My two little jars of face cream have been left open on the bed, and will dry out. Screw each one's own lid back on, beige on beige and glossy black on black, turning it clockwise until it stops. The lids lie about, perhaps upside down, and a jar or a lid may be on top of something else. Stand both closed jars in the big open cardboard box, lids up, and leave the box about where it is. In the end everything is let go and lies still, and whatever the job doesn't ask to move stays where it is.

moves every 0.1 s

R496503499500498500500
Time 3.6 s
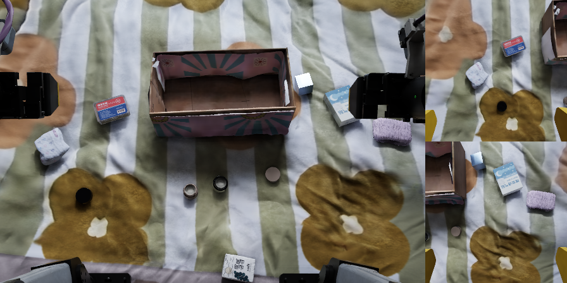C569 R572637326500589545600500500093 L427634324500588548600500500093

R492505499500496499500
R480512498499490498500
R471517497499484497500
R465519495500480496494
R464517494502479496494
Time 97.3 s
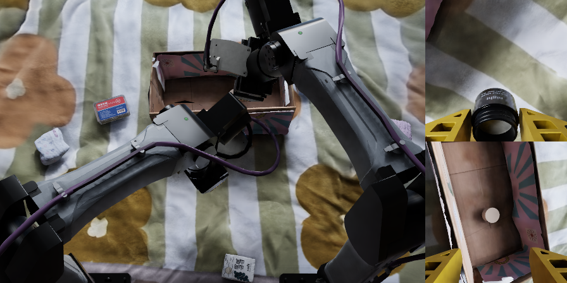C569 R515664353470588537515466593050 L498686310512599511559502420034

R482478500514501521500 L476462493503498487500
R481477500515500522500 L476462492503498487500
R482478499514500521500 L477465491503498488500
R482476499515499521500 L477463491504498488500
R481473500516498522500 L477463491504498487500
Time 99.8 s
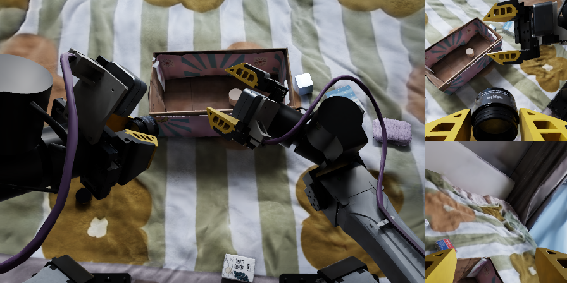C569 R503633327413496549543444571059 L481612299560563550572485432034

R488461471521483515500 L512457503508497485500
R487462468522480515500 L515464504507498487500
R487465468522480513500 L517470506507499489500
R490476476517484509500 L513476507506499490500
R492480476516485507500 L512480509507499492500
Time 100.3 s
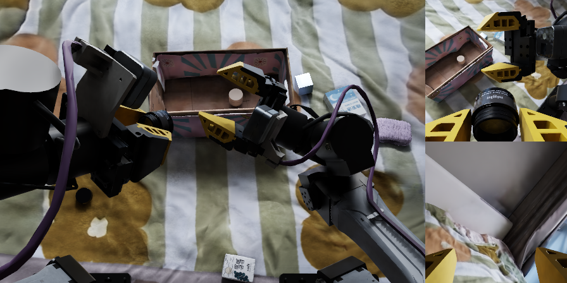C569 R500621318408474529539435566059 L486607299563561548571480432034

R493482477515486506500 L511481510507499492500
R492485479513487505500 L512482509508500492500
R493489484510489504500 L511481509508500492500
R494490486509491503500 L511482509508500492500
R495491489508492503500 L511484510508500493500
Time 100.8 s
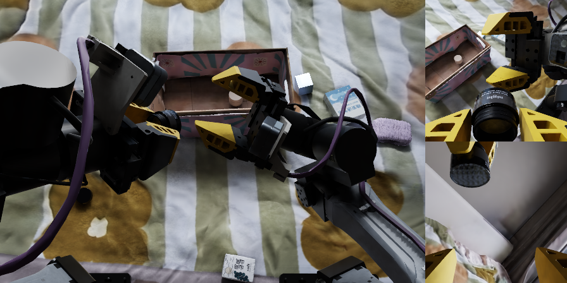C569 R498617312407467515535430562059 L488608299564561547570479432034

R495491490508492503500 L511484510508500493500
R495490491508493503500 L510485510507500493500
R495490493507494502500 L509486510507500493500
R495489493507494502500 L509486509507500493500
R495489494507494502500 L509487509507500494500
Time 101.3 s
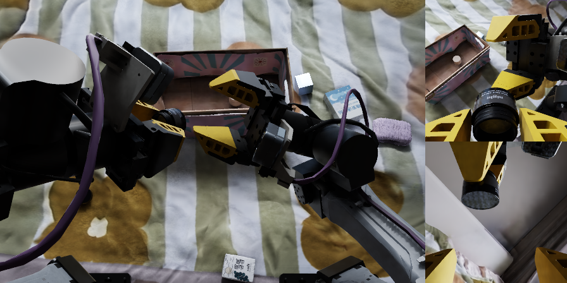C569 R498614309407464506533426559059 L489608300564562546570479431034

R495493497505495502500 L509487509507500494500
R496496499503497501500 L509487509507500494500
R496497500503498501500 L507486509507499493500
R496497501 L506485508508499493500
R496497501 L506485508508499493500
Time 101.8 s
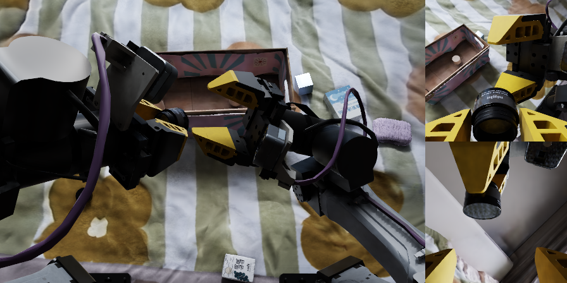C569 R497613308407463504532426558059 L490609300564562545569479431034

R497497502 L506485508508499493500
R497498502 L506485507508499493500
R497498502 L506485507507499493500
R497498502 L505485507507499493500
R497498503 L505484507507499493500
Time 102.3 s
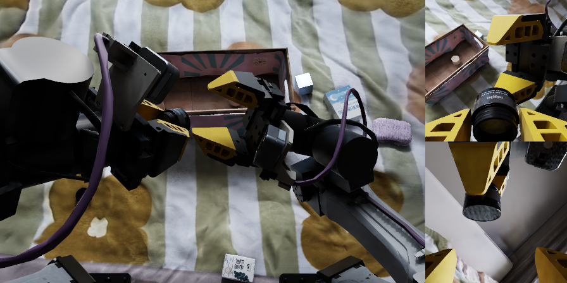C569 R497613308407463503532425558059 L490609300564562545569479431034

R497498503 L505484507507499493500
R497498502 L505484507507499493500
R497498502 L505484507508499493500
R497499502 L505484507508499493500
R498499502 L504485507507499494500
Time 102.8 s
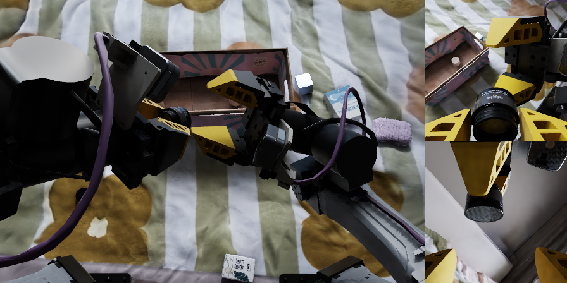C569 R497613308407462503532425558059 L491609301564561546569479431034

R498499502 L503486506507499494500
R497499502 L503486505506499494500
R497499502 L503486505507499494500
R497499503 L503486505506499494500
R498499503 L503486505507500494500
R498499503 L503486505506500494500
R498499503 L503486505507500494500
R498499503 L503486505507499494500
R498499503 L503486505507499494500
R498500502 L503486506506499494500
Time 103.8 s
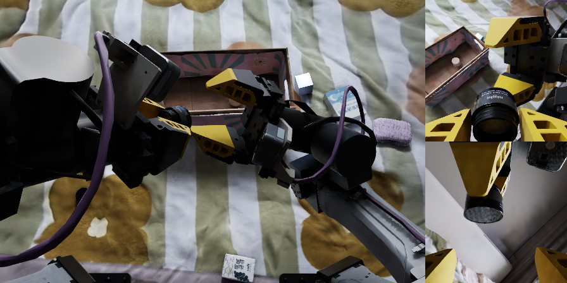C569 R497613308407462502532425557059 L491609301564561546569479431034

L503486505506500494500
L503486505506500494500
L503486505507499494500
L503486504507500494500
L504487506507500494500
L506488507507500494500
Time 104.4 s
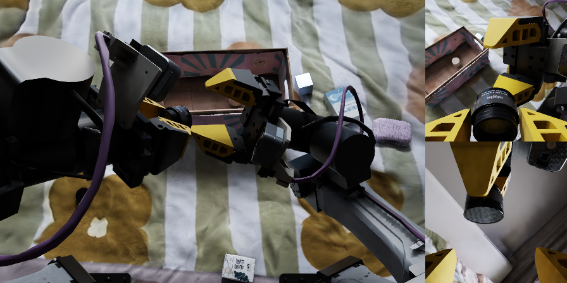C569 R497613308407462502532425557059 L491609301564561546569479431034

L509490510507500494500
L512491511507500494500
L514492513506500495500
L515493514506500495500
L514493514506500495500
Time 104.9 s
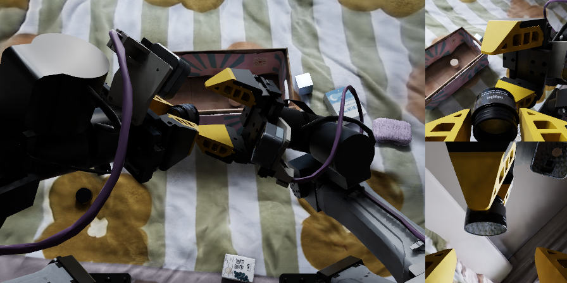C569 R497613308407462502532425557059 L493611303565561545569479431034

R501500500 L513494513505500496500
L512494512505500496500
L511494512505500496500
L511494512505500496500
L510494511504500496500
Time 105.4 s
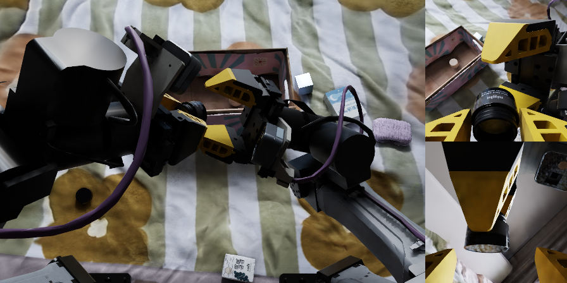C569 R497612308407462502532425557059 L495612305564563544569479431034

L510495511504500497500
L509494510504499496500
L507492509505499496500
L506489507506500495500
L506489507506500495500
L506489507506500495500
L506489507506500495500
L506489507506500495500
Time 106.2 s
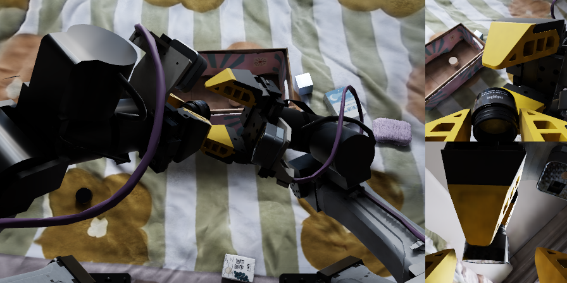C569 R497613308407462502532425557059 L496614306563564544569479431034

L506489507506500495500
L505490506505499495500
L503491505504500496500
L502492503503500497500
L500493501503500498500
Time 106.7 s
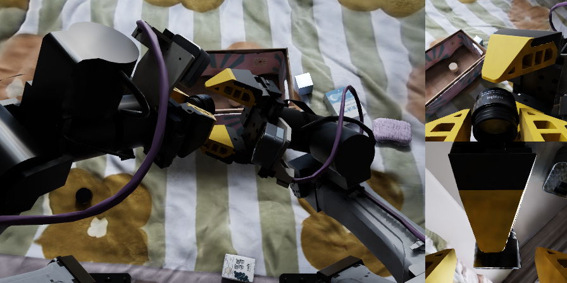C569 R497613308407462502532425557059 L498613307565562545569479431034

L500493501503499498500
L500493501503499498500
L500493501502500498500
L500494501502500498500
L500494501502500498500
L500494501502500498500
L499494501502499498500
L499494501502499498500
L499494501502499498500
L500494501502500498500
L500494501502500498500
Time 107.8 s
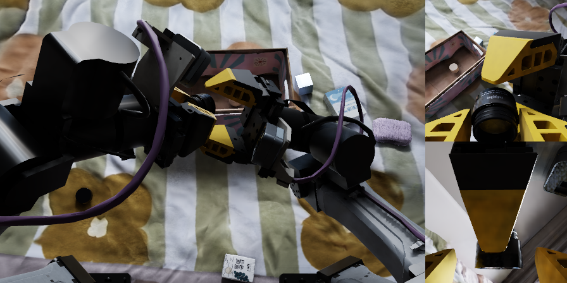C569 R497613308407462502532425557059 L498613308565561546569479431034

L500494500
L499494500
L499495501
R500501500500500500460 L499495500
R500501500500500500460 L499495500
R500501500500500500460 L499495500
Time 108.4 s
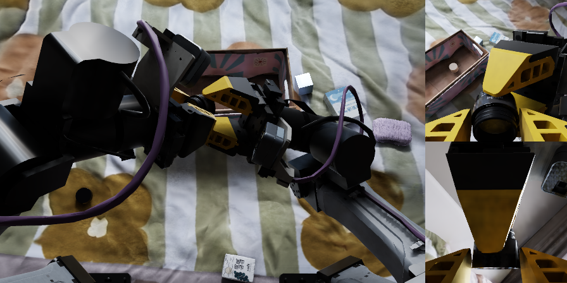C569 R497612308408462502533425557034 L498613307565561545569479431034

R500502499500500499466 L500494501502500498500
R500502499500500499466 L500494501502500498500
R500502499500500499466 L500494501502500498500
L499494501502499498500
L499494501502499498500
R499502499 L500494501502500498500
L500494501502500498500
L500494501502500498500
L500494501502500498500
L500494501502500498500
L500494501502500498500
L500494501502500498500
L500494501502500498500
L500494501502500498500
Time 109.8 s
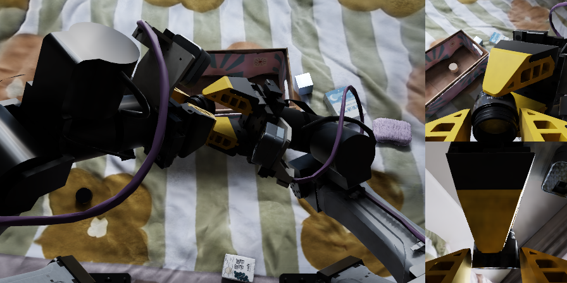C569 R497612308408462502532425557034 L498613307565561545569479431034

L500494500
L500494500
L500494500
L500494501
L500494501
L500494500
L500494500
L500494501
L500494500
L500494500
L500494500
L500494501
L500494500
L500494500
L500494500
L500494501
L500494500
L500495501
L500494501
L500494501502500498517
L500494501502500498517
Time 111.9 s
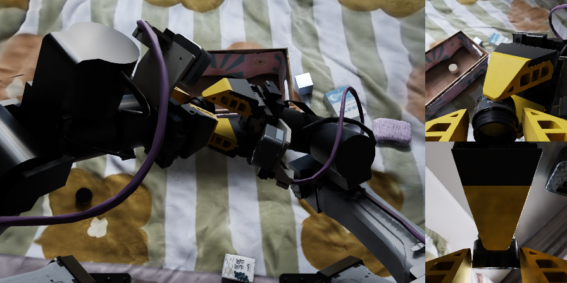C569 R496614308407463501531424557034 L498612308565560546568479430044

L500495500502500499512
R501492502 L498500498
R502492503500501503490 L497502497
R502492503500501503490 L496503497
R501492502 L496503497
R501492502 L496503497
R501492502 L496503497
R502491502500501503490 L496503497
R501491502 L497503497
R501491502 L495501495499500501500
R501491502 L494499494
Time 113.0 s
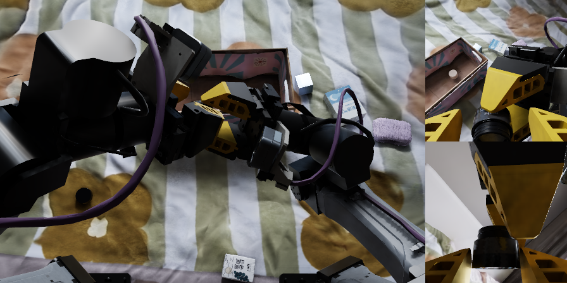C569 R496615307407464501530424558034 L499610308567558547568479430051

R502492503 L489494490501500499500
R502492503500501503490 L485489486503500498500
R501492502 L477486485504500497500
R501492502 L472487486505500496500
R501492502 L465501495502498498500
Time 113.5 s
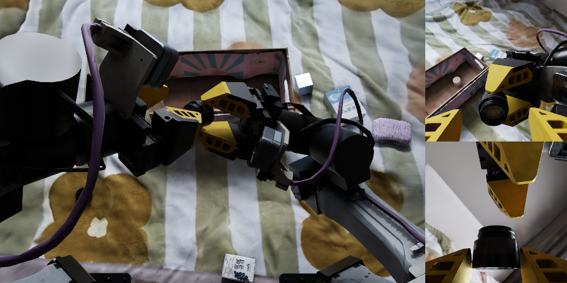C569 R496615307407464501530424558034 L491603304569549553568480430051

R502492502 L463515501
R501492502 L476521502497501503500
R501492502 L483529502494501505500
R501492502 L485537501492501505500
R502492502 L478542503491498506500
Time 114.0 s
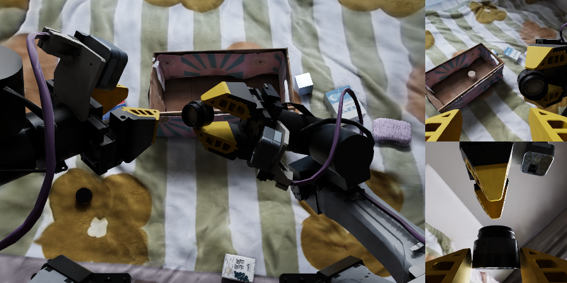C569 R496615307407464501530424558034 L479610308564550558574480436051

R502492503 L476543502491494506505
R501492502 L479543499491494505505
R501492502501501503490 L479546499491492506500
R501492502501501503490 L484534500492494505500
R501492502501501503490 L483534502493493505500
